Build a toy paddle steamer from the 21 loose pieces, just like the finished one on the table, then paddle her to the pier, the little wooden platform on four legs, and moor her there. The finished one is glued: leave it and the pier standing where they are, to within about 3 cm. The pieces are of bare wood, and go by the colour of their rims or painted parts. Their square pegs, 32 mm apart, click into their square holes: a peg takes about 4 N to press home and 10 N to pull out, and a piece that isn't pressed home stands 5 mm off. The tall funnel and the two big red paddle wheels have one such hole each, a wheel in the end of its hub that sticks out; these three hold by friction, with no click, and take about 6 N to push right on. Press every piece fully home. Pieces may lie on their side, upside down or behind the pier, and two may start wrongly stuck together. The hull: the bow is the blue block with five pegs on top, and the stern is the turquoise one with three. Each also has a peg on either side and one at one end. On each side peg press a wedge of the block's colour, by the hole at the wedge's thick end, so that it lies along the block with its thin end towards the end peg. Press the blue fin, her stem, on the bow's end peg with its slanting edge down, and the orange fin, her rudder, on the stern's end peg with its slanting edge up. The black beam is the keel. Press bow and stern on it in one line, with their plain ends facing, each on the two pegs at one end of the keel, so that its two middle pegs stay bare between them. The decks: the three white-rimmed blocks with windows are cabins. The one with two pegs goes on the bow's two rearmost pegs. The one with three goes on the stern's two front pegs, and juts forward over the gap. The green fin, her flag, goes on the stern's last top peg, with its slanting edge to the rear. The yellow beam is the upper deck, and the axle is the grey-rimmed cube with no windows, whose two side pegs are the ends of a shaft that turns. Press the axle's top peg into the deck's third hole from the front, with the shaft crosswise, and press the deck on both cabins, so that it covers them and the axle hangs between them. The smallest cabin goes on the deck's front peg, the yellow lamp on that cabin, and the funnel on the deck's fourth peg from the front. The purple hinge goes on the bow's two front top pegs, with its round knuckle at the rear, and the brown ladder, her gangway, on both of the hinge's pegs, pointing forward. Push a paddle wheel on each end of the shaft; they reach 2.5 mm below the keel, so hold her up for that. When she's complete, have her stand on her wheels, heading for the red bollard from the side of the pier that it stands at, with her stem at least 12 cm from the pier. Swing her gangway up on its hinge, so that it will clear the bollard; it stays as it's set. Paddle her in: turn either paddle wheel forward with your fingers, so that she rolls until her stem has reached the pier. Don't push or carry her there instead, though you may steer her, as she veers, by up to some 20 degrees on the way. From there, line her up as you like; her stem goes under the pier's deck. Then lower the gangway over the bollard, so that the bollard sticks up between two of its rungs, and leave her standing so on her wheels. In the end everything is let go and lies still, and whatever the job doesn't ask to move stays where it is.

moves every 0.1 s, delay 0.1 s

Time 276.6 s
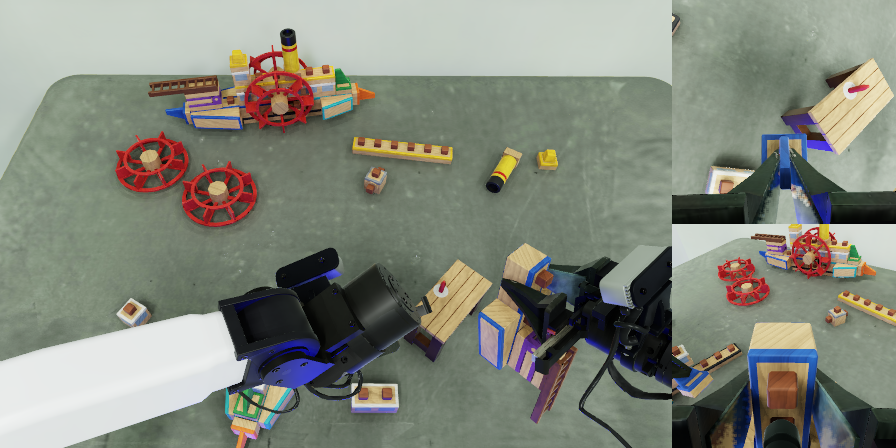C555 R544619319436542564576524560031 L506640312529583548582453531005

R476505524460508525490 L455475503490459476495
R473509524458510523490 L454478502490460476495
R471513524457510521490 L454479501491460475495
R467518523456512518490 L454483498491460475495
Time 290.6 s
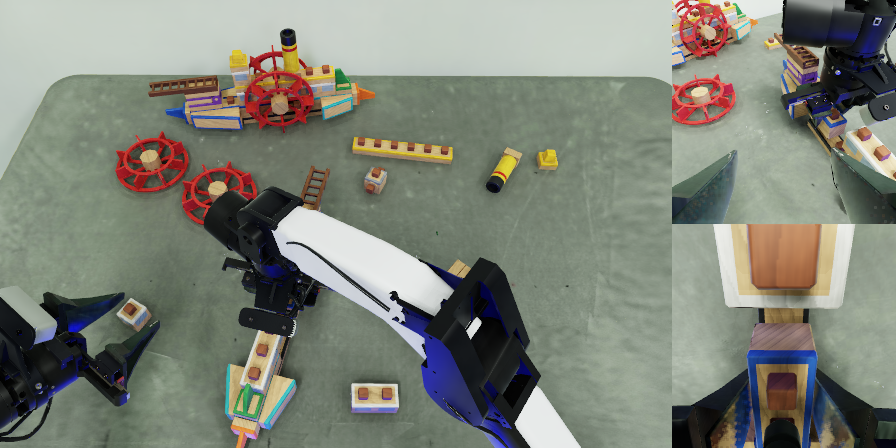C555 R480673338505598518403501523031 L440636313553541574581499442059

R502511497499500498490
R503512496497500497490
R505517494496500497490
R505519493496500497490
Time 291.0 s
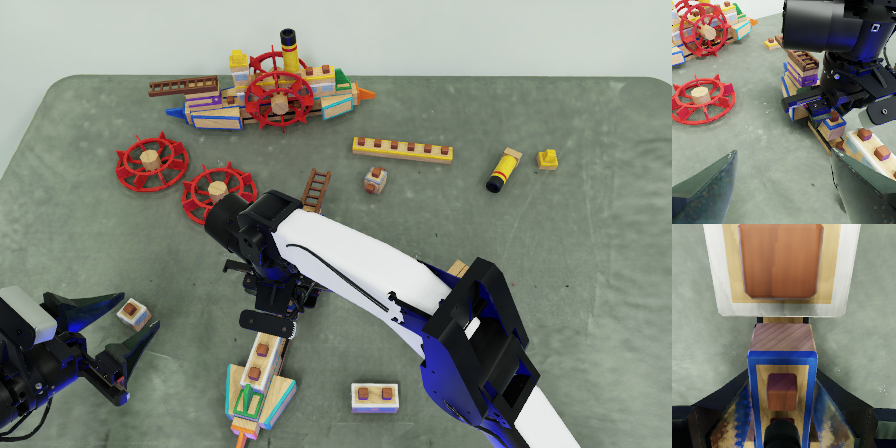C555 R480674338506598518403501524031 L440636313553541574581499442059

R504520492495500497490
R504519492495500497490
R505518493495500497490
R501509497498500499490
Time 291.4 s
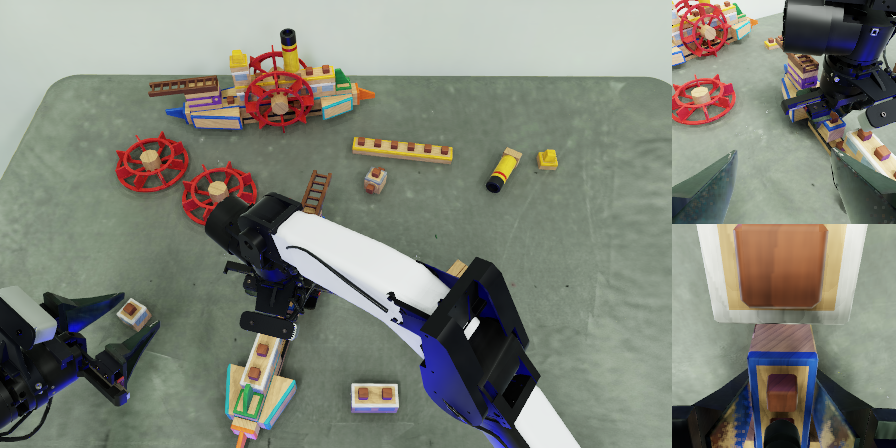C555 R480675338506598518403501524031 L440636313553541574581499442059

R499498501500500501490
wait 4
R500501499499500500521
R500501499500500500521
R499501499500500500518
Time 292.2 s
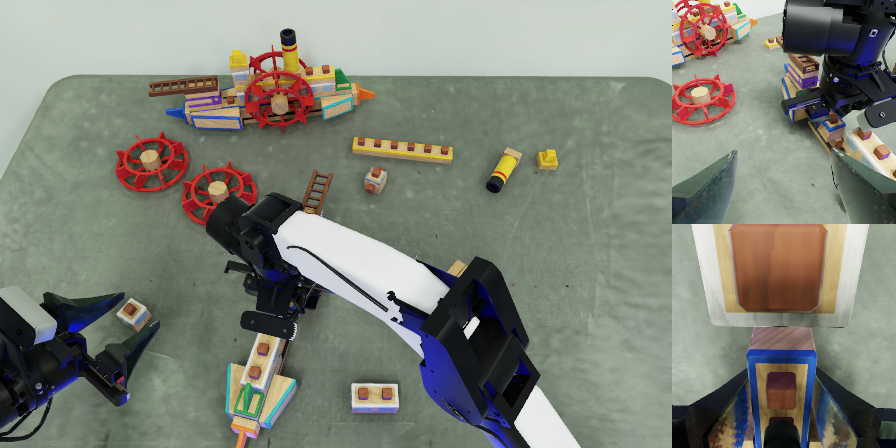C555 R480675338505598519403501524048 L440636313553541574581499442059

R500502498
R500501498
R501502497
R501502498
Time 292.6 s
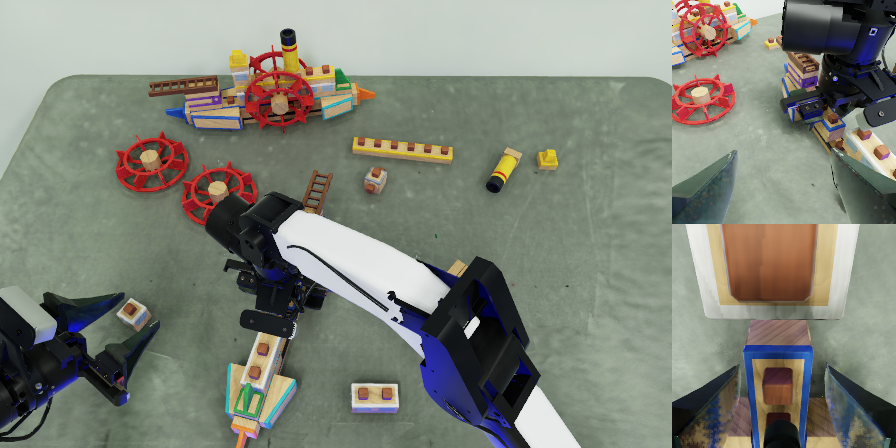C555 R480675338506598519403501524051 L440636313553541574581499442059

R500485498 L511501503495506502500
R500469499500501501500 L521501507491511504500
R508457500500509505505 L534506510487515508500
R515452501500516509505 L541510510486518511500
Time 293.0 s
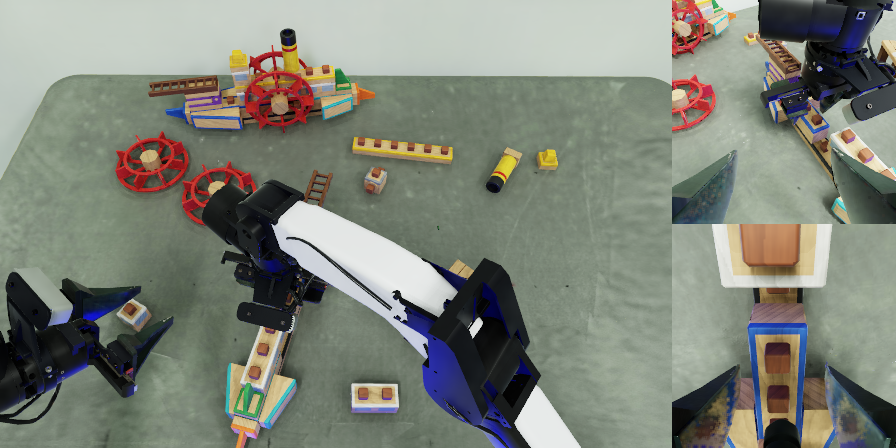C555 R480666338505598519404499527052 L449636315561549562573496431059

R524449504501526516507 L550516508486520514500
R531451507502532521505 L555521505487521517500
R534455505502536525500 L558526498489521519500
R534457503502538527500 L557529494491521519500
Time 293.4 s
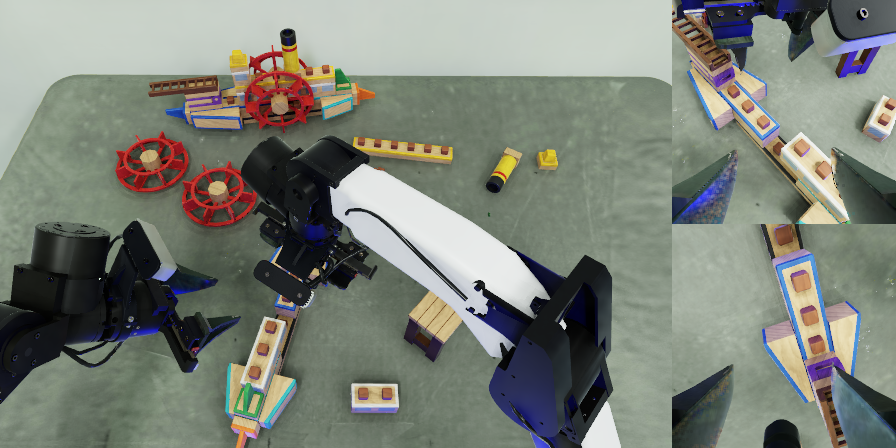C555 R491649340494597521419482556059 L468640317565567536554494416059

R535461497501538528500 L555532487493521519500
R537464494501537529500 L554532483495521518500
R537468489501536530500 L551533476498520518500
R537471486501535531500 L548534473499520518500
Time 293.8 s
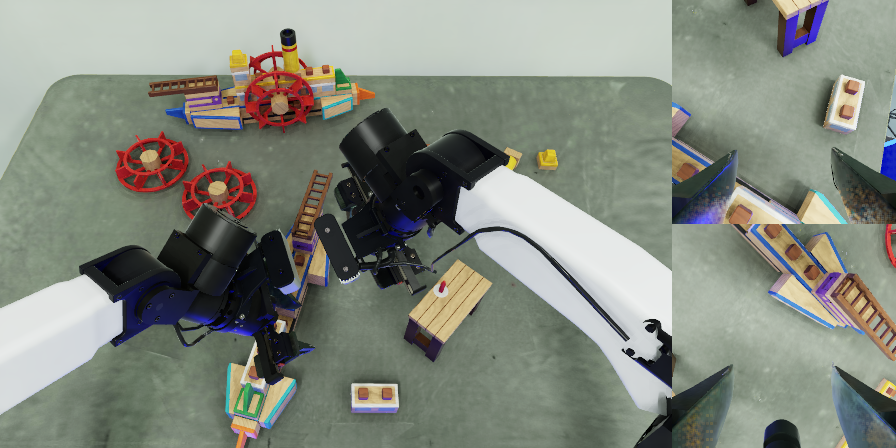C555 R510635337473591532469461587059 L493652311554584510525495403059

R535477482500534533500 L540534472500517516500
R534481480500533534500 L533533473501515514500
R531487477500532534500 L522529480502511511500
R529491476500530534500 L515527486501508508500
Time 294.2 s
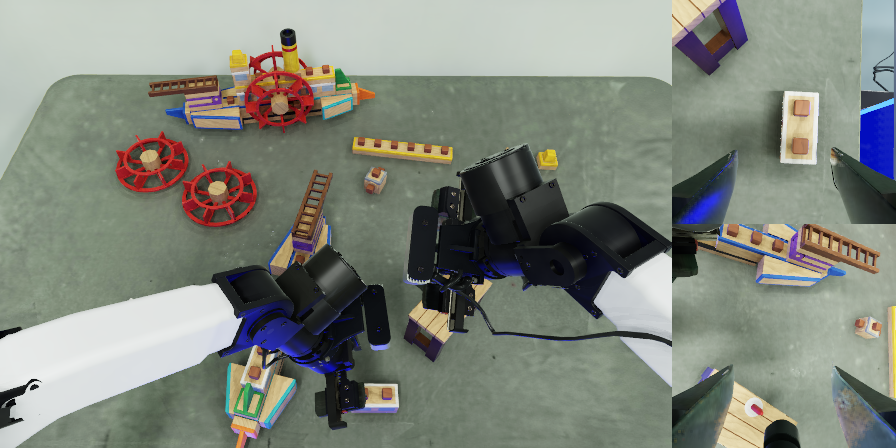C555 R526630327458578546524461589059 L508663300540592500505498400059

R526498476500528535500 L505518495501504505500
R524502477501526535500 L501509499501502502500
R518506480501522532500 L499504502
R514507483502519530500 L498504501
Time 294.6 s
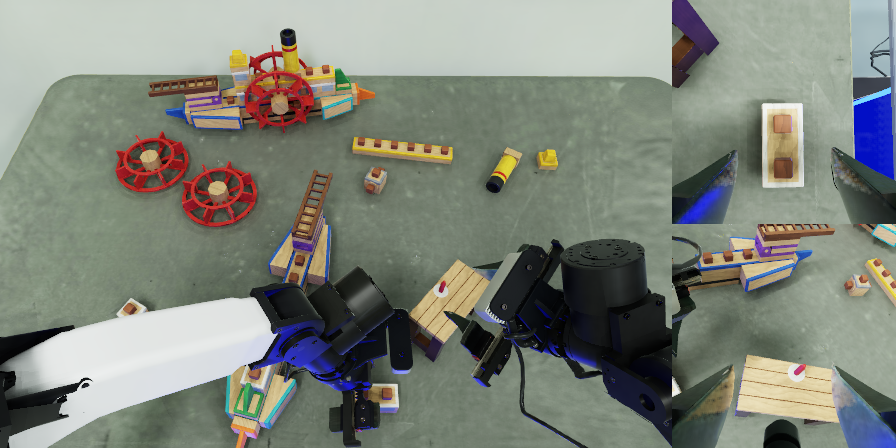C555 R537635317449561561565481574059 L510667299538593500502499400059

R510506488502514525500 L497504500
R508505492502511521500 L497504500
R503498497503506513500 L498503500
R500493500504502506500 L498503500
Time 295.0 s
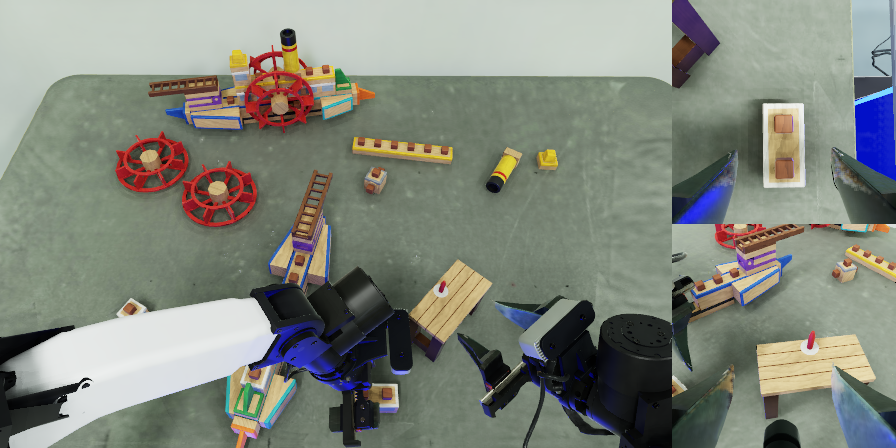C555 R541640312446549568578501562059 L509667299537593500501499400059

R499490503504500503500 L498502500
R499492503504500502500
R499493502504500501500
R499493502504500501500
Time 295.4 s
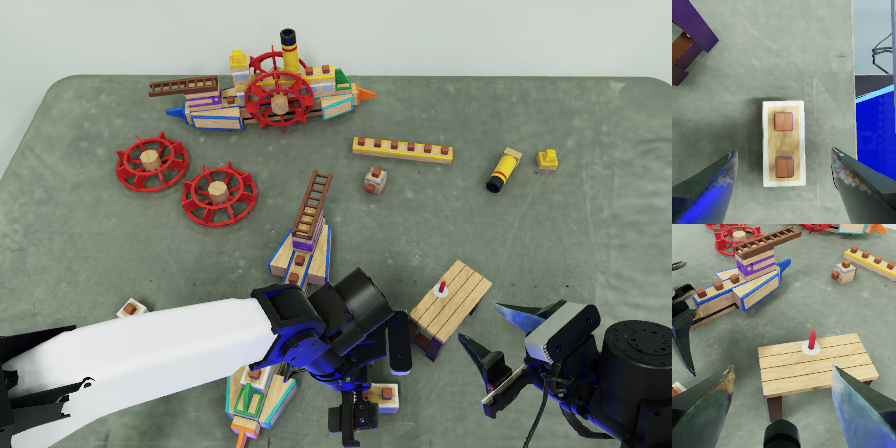C555 R540639312445547569578501562059 L509668299537593500501499400059

R500495502
R500497501
R501498501
hold
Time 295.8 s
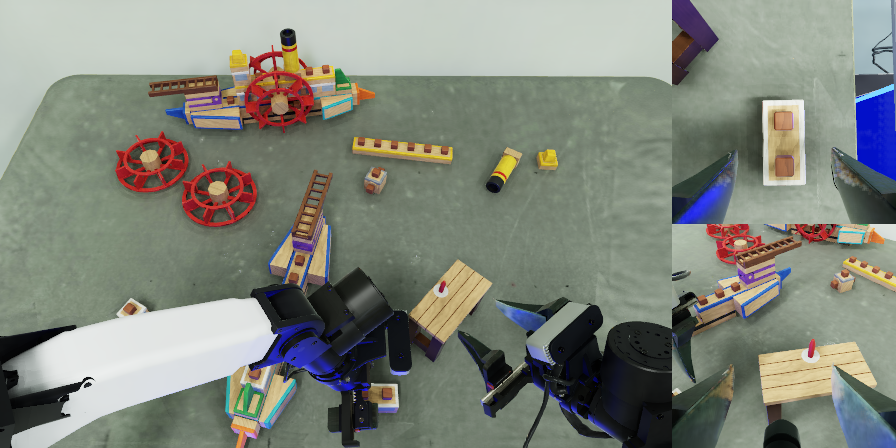C555 R540638313444545569578501562059 L509668299537593500501499400059

hold
hold
hold
L504509500
L507517500
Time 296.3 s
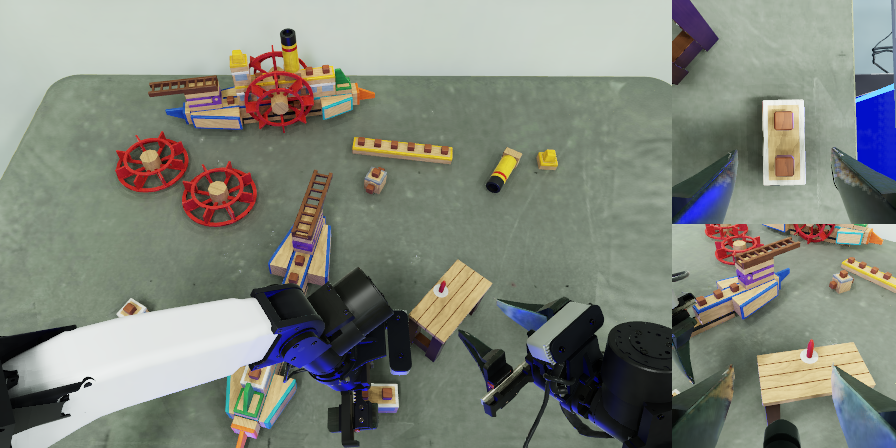C555 R540638313444545570578500562059 L509669299536593499501499400059

L508523500
L508522501
L506517501
L505511501
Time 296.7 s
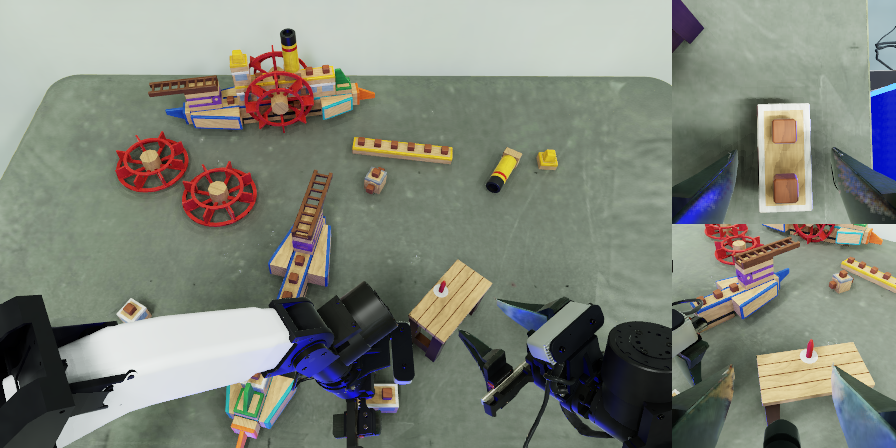C555 R540638313444545570578500562059 L510678299535594499501499400059

L504504500501499499460
L503501500501499499460
L503500500500499499460
L503499500500500499469
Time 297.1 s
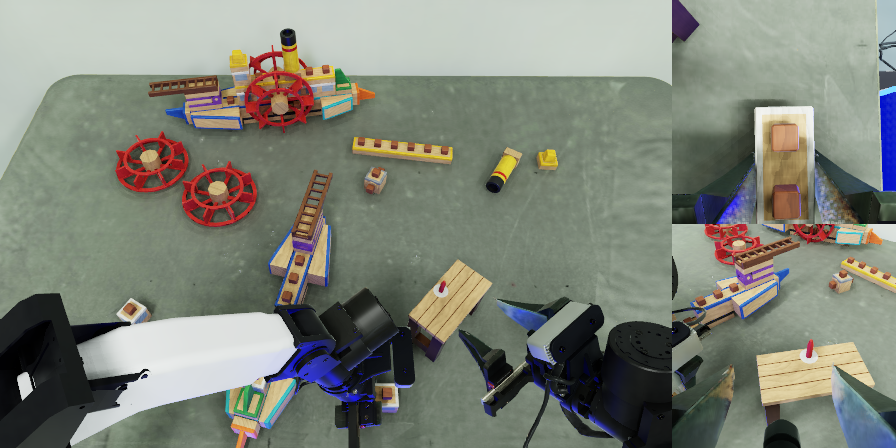C555 R540638313445545570578500562059 L511679299536593500501499400031

L502499500500500499469
L502499500500500499469
L502499500
L502499500
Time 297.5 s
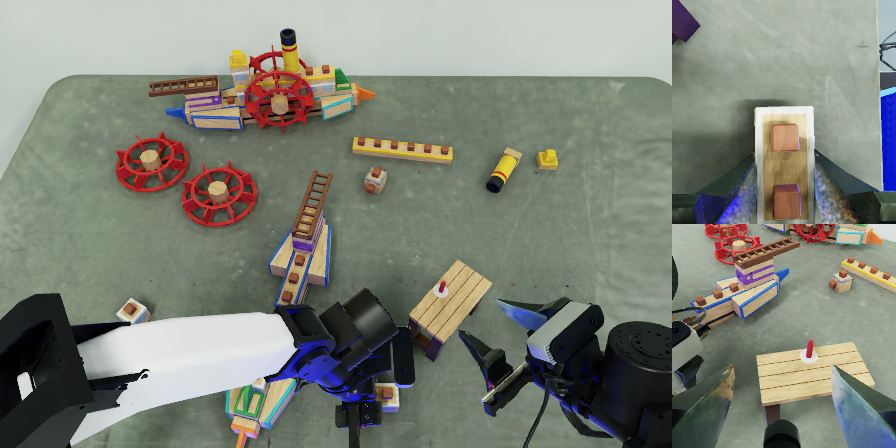C555 R540638313445545570578500562059 L511679299536593500501500400031

hold
hold
L500485502500497500490
L498470505500495501490
L490466519500484502490
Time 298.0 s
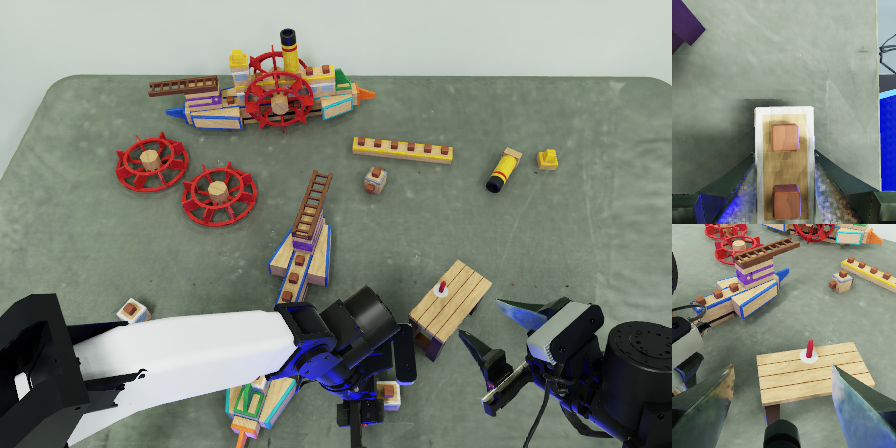C555 R540638313445545570578500562059 L512674300537593501504500400031

L481472531499473504490
L470482542498462505490
L465486548499456504490
L461486548500453503490
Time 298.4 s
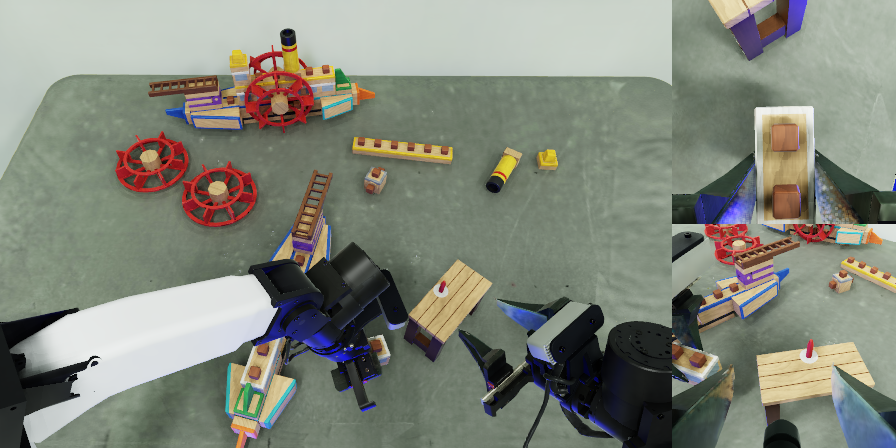C555 R540638313445545570578500562059 L504665314530594514544499410031

L460485548501452502490
L458484545502453500490
L457485541502454499490
L462490532503462499490
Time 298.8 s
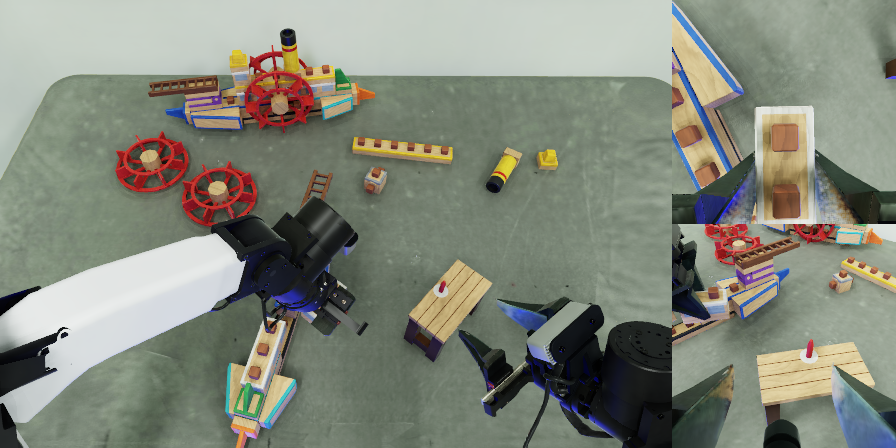C555 R540638313444545570578500562059 L490660330517594529586500449031

L468495525503469500490
L480505514502481500490
L487513508502489501490
L494511504501495501490
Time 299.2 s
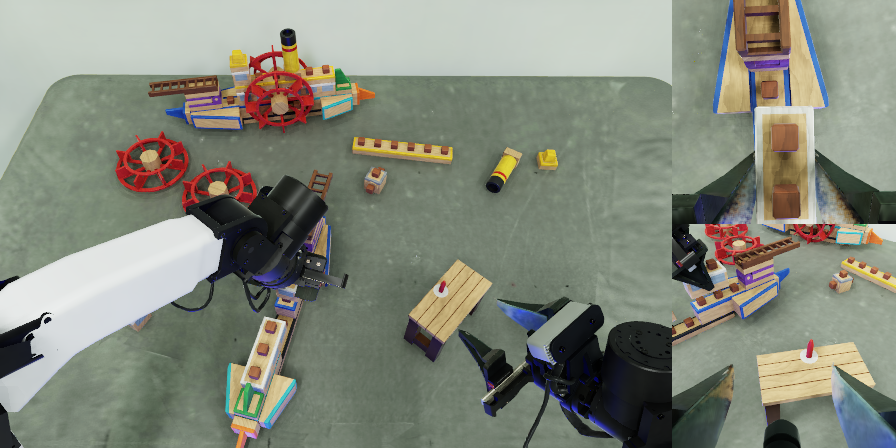C555 R540638313444545570578501562059 L482661336510594534597499474031

L496504504502498501490
L497499504
L496498503
L496498503
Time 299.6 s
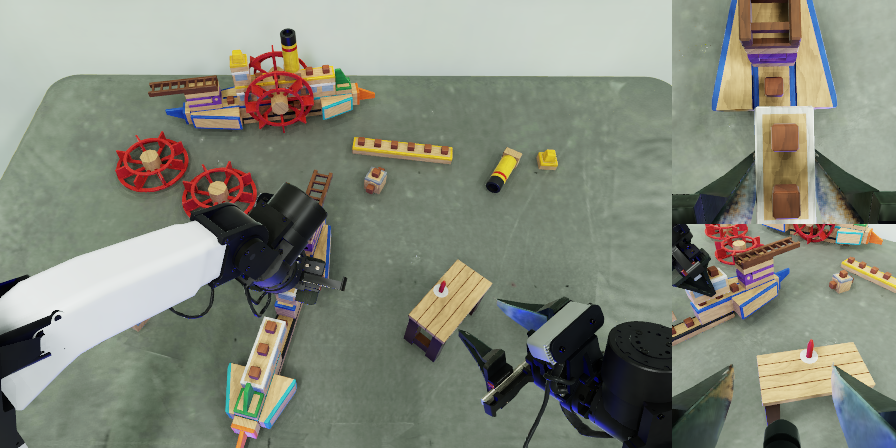C555 R540638313444545570578501562059 L482663336509593534597499475031

L496498503
L497499502
L498499501
hold
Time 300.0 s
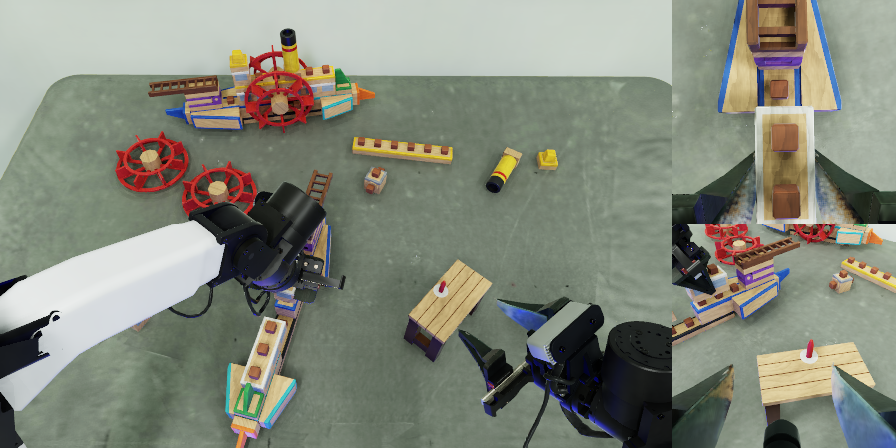C555 R540638313444545570578501562059 L481662337508593536597500476031

hold
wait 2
L499502500
L499503499499500499490
L499504499
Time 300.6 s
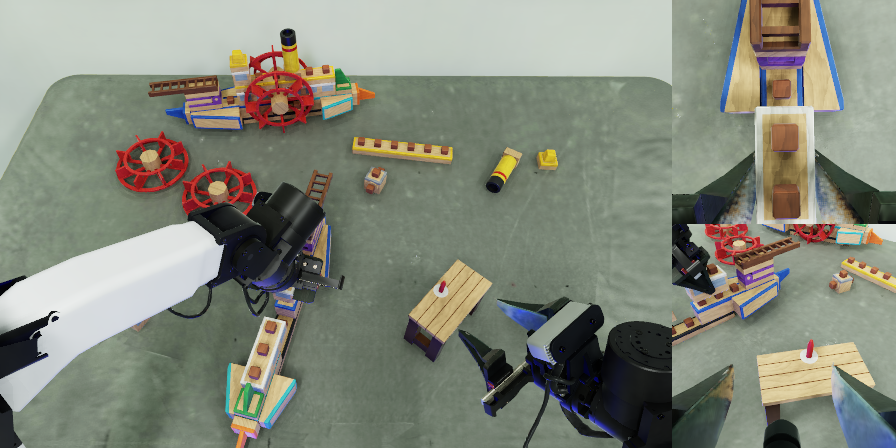C555 R540638313444545570578501562059 L480663337508593536597501477031

L501504499
L502502499
L502501499
L502501499
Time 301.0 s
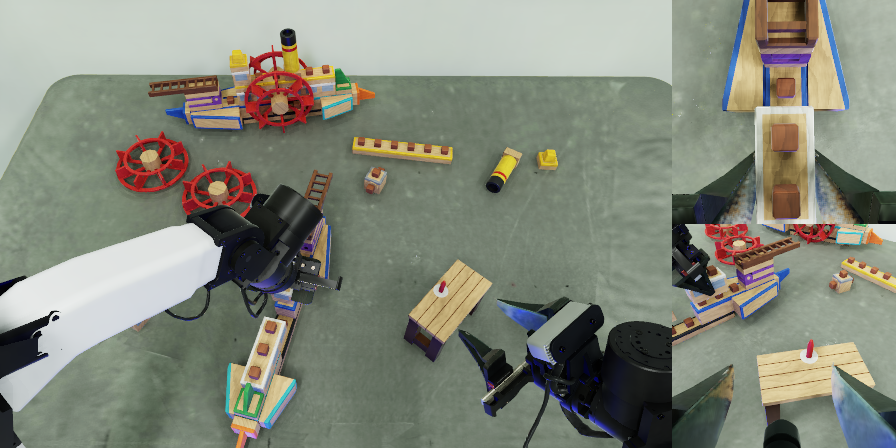C555 R540638313444545570578501562059 L480664337508593536597500477031

L502501499
L502500499
hold
hold
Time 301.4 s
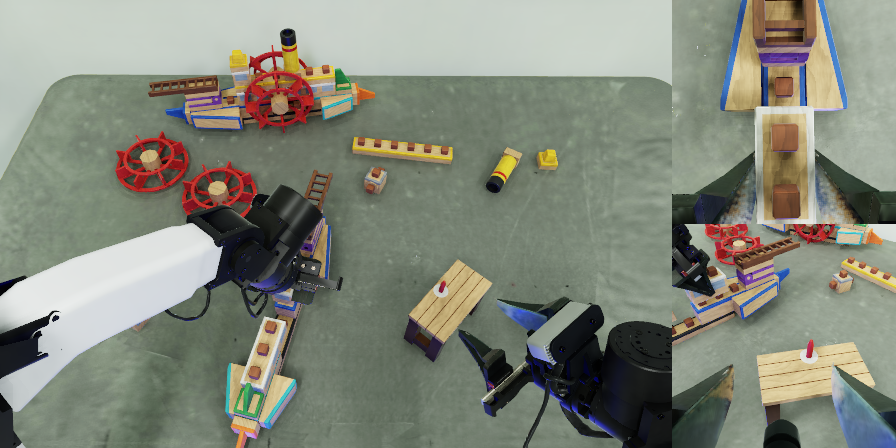C555 R540638313444545570578501562059 L480664337509593535597500477031

hold
L500501500
L499502500
L499503500
L499504500
L500504500
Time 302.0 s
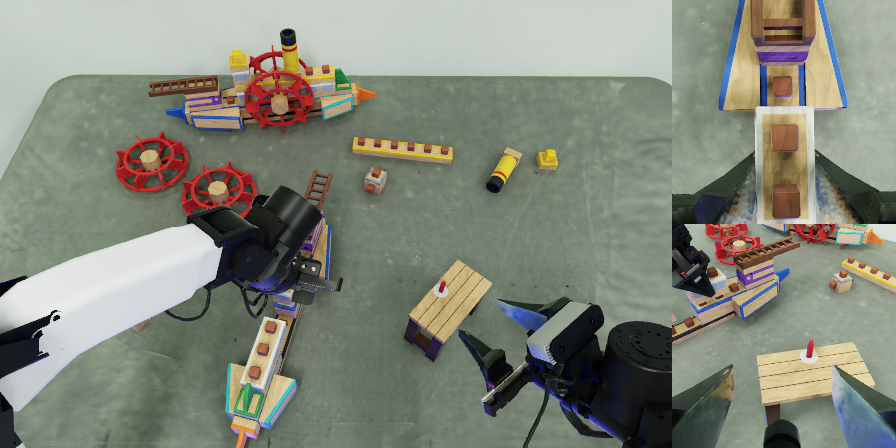C555 R540638313444545570578501562059 L481664337509593535597500476031

L500504500
L498506497499500501490
L497509495497500502490
L495513492495500503490
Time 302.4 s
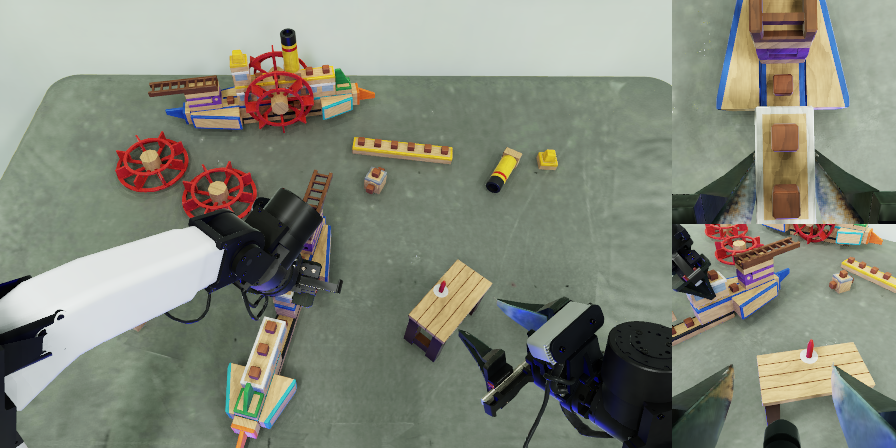C555 R540638313444545570578501562059 L481666337509593535597500476031

L493517488493500504490
L492519487493500505490
L491520486493500505490
L491519486493500504490
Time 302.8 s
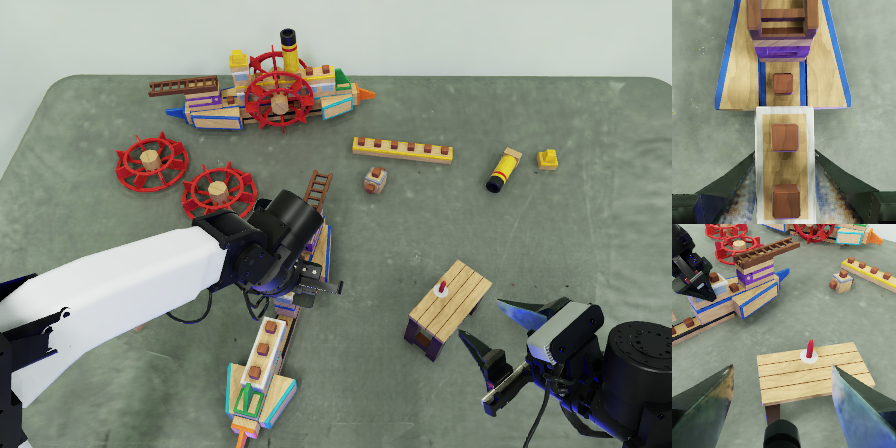C555 R540638313444545570578501562059 L481667337508594534597500476031

L492517487493500504490
L496507494497500502490
L500496501502500499490
L500499501
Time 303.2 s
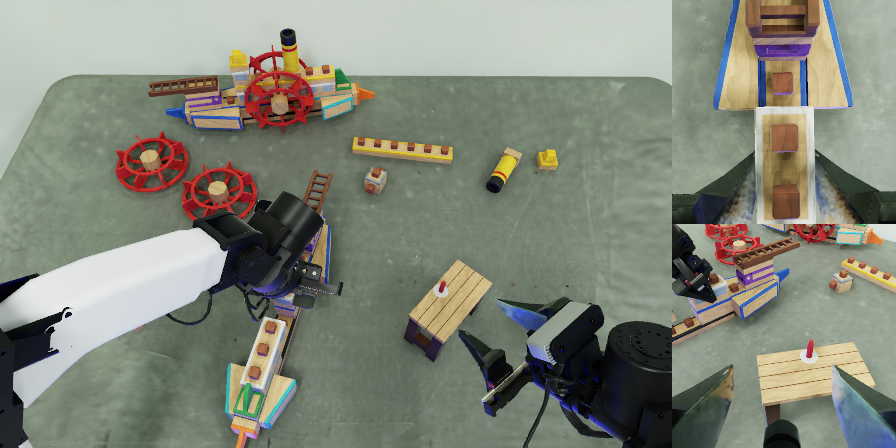C555 R540638313444545570578501562059 L480667337508593535597500476031

hold
hold
hold
L499501499500500500521
L499501499500500500521
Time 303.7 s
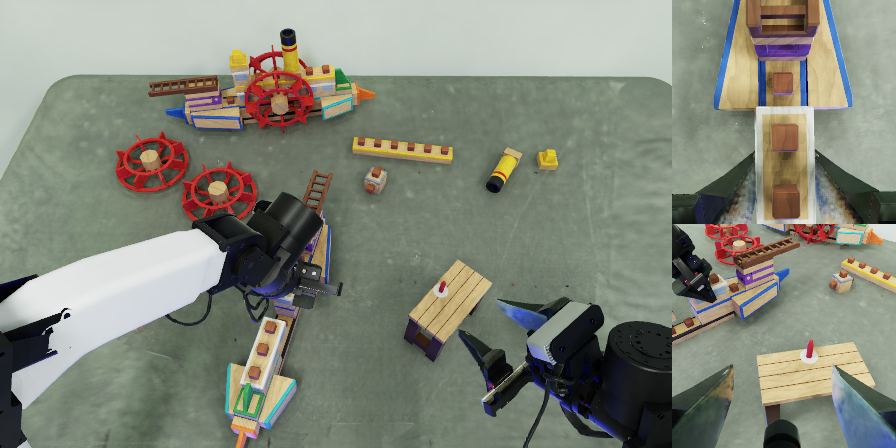C555 R540638313444545570578501562059 L480667337509593535597500476032

L500501499499500501518
hold
hold
hold
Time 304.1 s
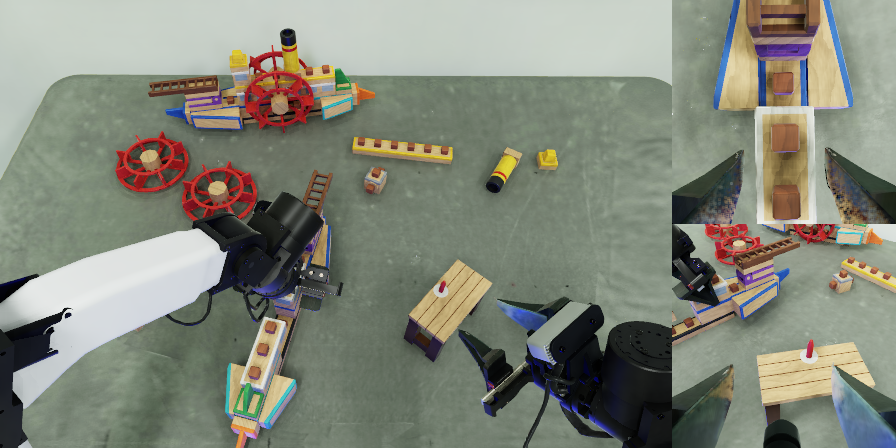C555 R540638313444545570578501562059 L480667337508593535597500476051

hold
R500486505499502500500 L498483498500500499500
R501472509498504501500 L496466496
R502466523493510501500 L486453492504502494505
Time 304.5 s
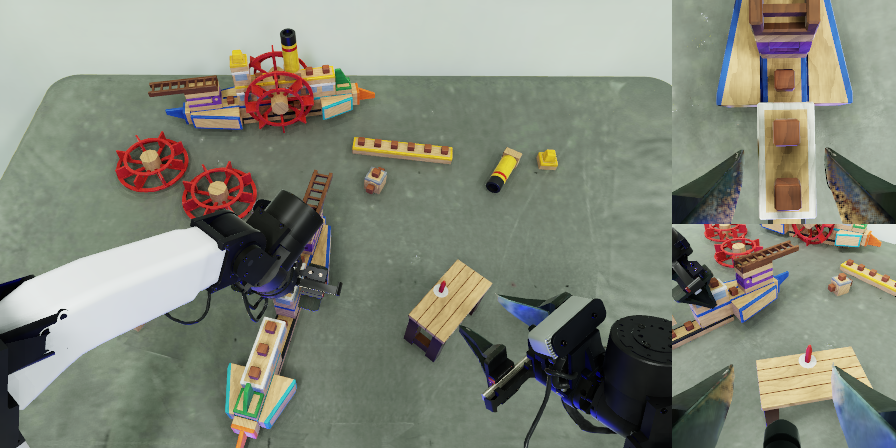C555 R540632315445545571579501561059 L480661336509593535597500476051

R503470533487514502500 L476453488505504491505
R502477546484518501500 L467460483509507488506
R500482552484520501500 L464466481512510486500
R497489556485521501500 L467472478516512486500
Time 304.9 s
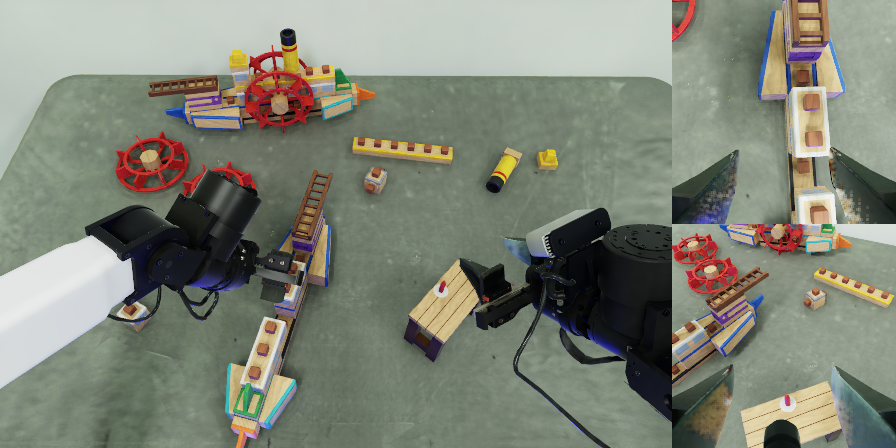C555 R539620331457556571589511545059 L468646330524587544595489470058

R496494558486522501500 L471474477520512486500
R493502560487522499500 L475481475523513489500
R490509560488523498500 L478484476525513491500
R487518558489523498500 L483490478525512494500
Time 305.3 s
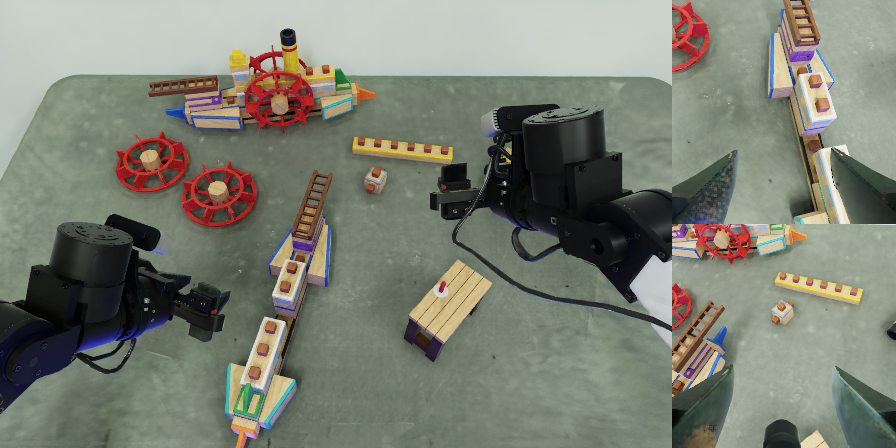C555 R535618355476567570597515518059 L456639319542568560588486454058

R486523557491523497500 L487492479525511495500
R484531554493522496500 L491495484523509497500
R483538551494522496500 L495496487520508499500
R482546545496522495500 L499495494512505500500
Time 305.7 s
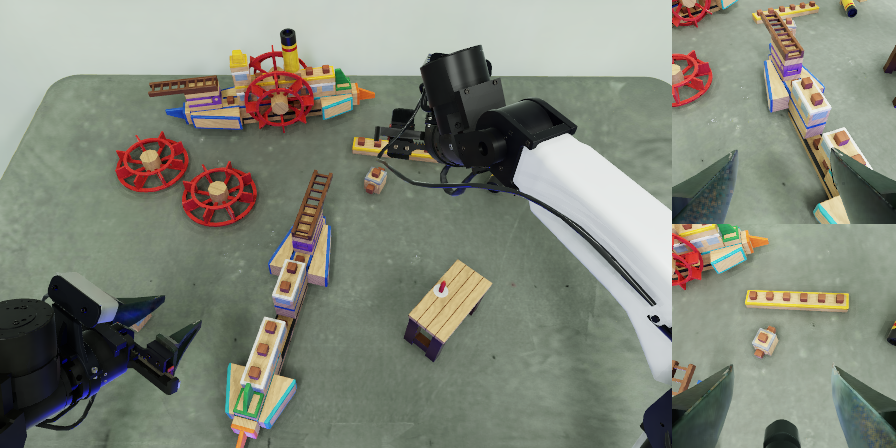C555 R526628377496573568599512492059 L451639313551549571582497443058

R482551542497522494500 L501494498506503500500
R482556535499521493500 L501495500503501499500
R483560529500520492500 L501496500
R488560519500517492500 L501496500
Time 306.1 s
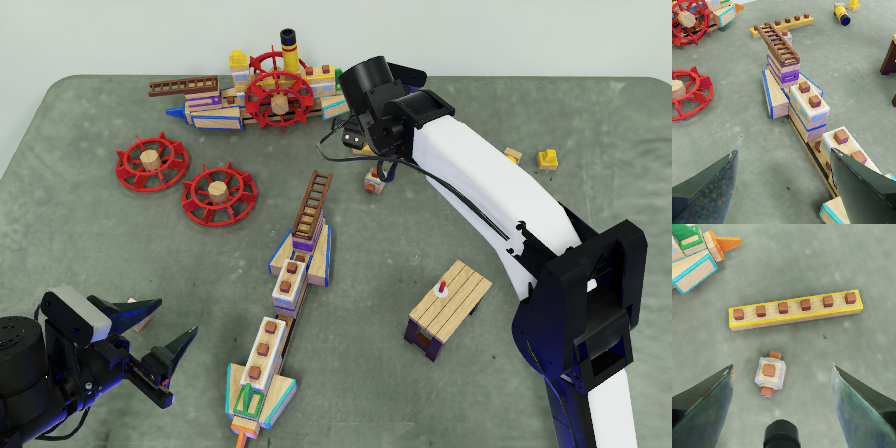C555 R517647392517573566595506469059 L451639312552547572581499442058

R492559512500514493500 L501496500
R499550506499509494500 L501497500
R503542504499506495500
R505524503500503497500
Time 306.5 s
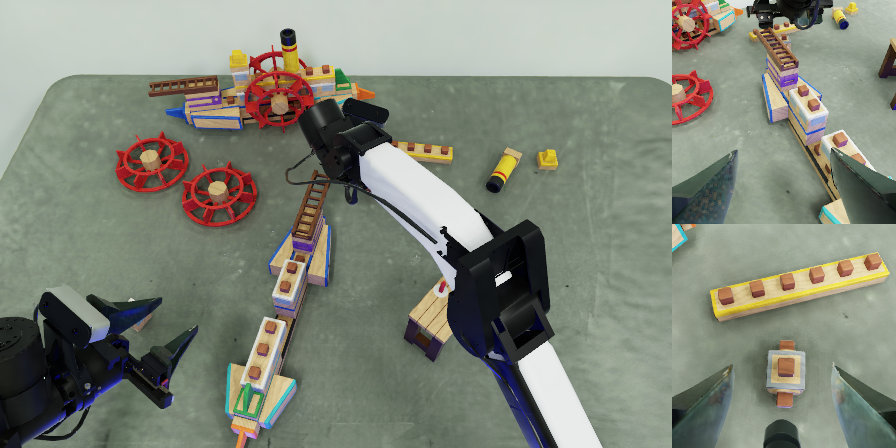C555 R513665395528573562591500459059 L451638312552545572581499441058

R504512501500502498500
R503506500
R503504500
R504507499499502497500
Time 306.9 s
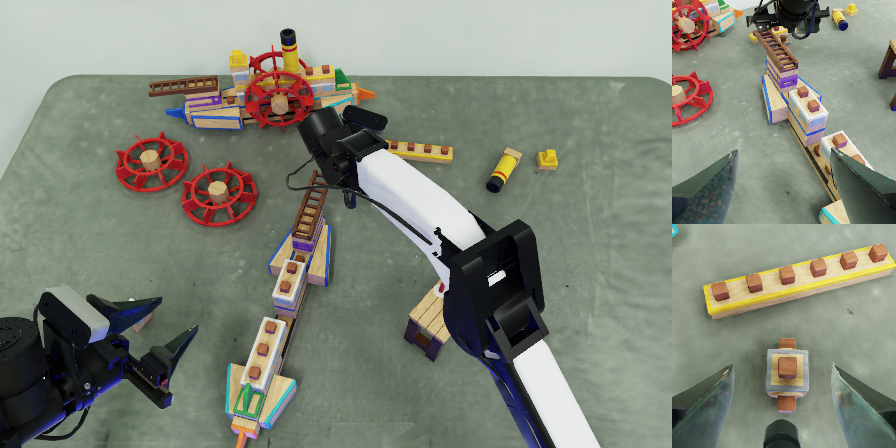C555 R513666396528572563591501458059 L451638312553545572581499441058

R504509498499502497500
R504507497499501497500
R502502499
hold
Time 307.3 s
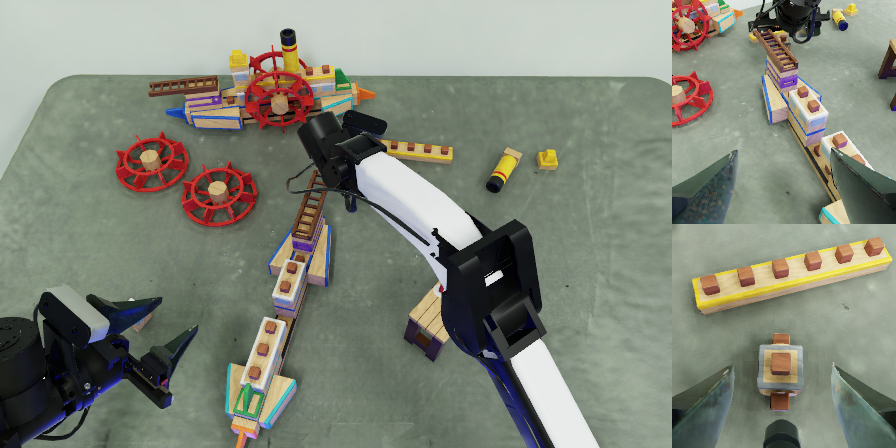C555 R514669395531573562590498457059 L451638312553545572581499441058

R500498501
hold
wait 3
R501508503501500501500
R502515506502501501500
